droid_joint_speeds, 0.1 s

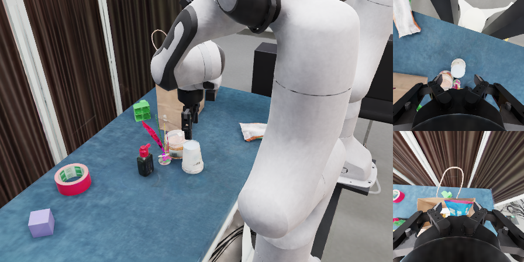R joints 10 -10 -14 -143 25 169 -80, 581 -309 303, 61 7 -79, 12 -99 0, 85. L joints -12 0 -25 -141 0 142 80, 382 -32 152, 0 0 -100, -31 95 0, 85. Camera -86 735 764, 42 -71 -57, -87 -49 -2

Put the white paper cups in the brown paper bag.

[-0.37, -0.28, 0.30, 0.47, -0.60, -1.26, 0.54, 0.00, 0.00, 0.00, 0.00, 0.00, 0.00, 0.00, 0.00, 0.00]
